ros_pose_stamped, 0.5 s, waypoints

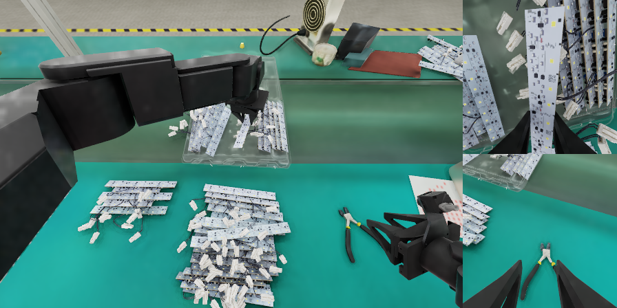R 306 -262 125, 67 24 -71, 34 -94 0, 38. L 604 -12 74, -4 -7 -100, -32 -95 8, 24. Base. Camera 217 26 544, 50 1 -87, 1 -100 -1
right_pose: {position: {x: 0.3064, y: -0.2624, z: 0.1254}, orientation: {x: -0.910, y: -0.158, z: -0.377, w: 0.065}}
right_gripper: {position: 0.0383}
left_pose: {position: {x: 0.6043, y: -0.0125, z: 0.0741}, orientation: {x: 0.986, y: -0.160, z: -0.012, w: 0.040}}
left_gripper: {position: 0.0239}
base: {forward: 0.0000, left: 0.0000, turn_left: 0.000}

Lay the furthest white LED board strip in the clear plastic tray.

right_pose: {position: {x: 0.3065, y: -0.2629, z: 0.1251}, orientation: {x: -0.913, y: -0.156, z: -0.371, w: 0.062}}
right_gripper: {position: 0.0377}
left_pose: {position: {x: 0.6304, y: -0.0142, z: 0.0361}, orientation: {x: 0.997, y: -0.066, z: -0.005, w: 0.044}}
left_gripper: {position: 0.0194}
base: {forward: 0.0000, left: 0.0000, turn_left: -0.001}
